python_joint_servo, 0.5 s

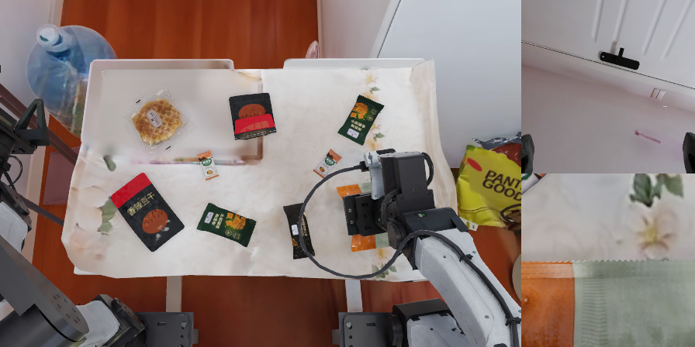R joints 9 65 23 -24 -1 -2, 227 -191 20, 40 8 -91, 19 -98 -1, 83. L joints 43 85 34 40 50 -97, 363 388 198, 98 -13 -12, 15 24 96, 97. Camera 1 1 864, 32 1 -95, 0 -100 -1
right.servo_j([0.158, 1.136, 0.407, -0.422, -0.017, -0.029])
right.gripper.move(0.083)
left.servo_j([0.742, 1.475, 0.585, 0.706, 0.868, -1.689])
left.gripper.move(0.097)

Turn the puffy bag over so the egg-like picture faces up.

right.servo_j([0.150, 0.998, 0.459, -0.483, -0.040, -0.007])
right.gripper.move(0.078)
left.gripper.move(0.098)
